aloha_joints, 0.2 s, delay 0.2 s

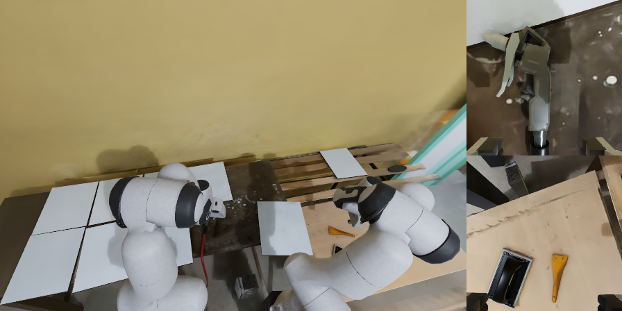R joints -62 26 19 -128 -20 151 -65, 402 -590 83, -2 -1 -100, 99 -12 -2, 78. L joints -2 13 -8 -155 2 167 39, 387 152 67, -2 -2 -100, -11 -99 2, 56. Camera -110 48 1088, 67 -3 -74, -1 -100 3
[-0.031, 0.223, -0.144, -2.712, 0.041, 2.917, 0.679, 0.71, -1.085, 0.460, 0.328, -2.231, -0.344, 2.635, -1.141, 1.00]

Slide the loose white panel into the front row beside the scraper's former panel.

[-0.096, 0.376, -0.066, -2.644, 0.107, 3.002, 0.643, 0.73, -1.086, 0.459, 0.327, -2.235, -0.345, 2.643, -1.141, 0.99]
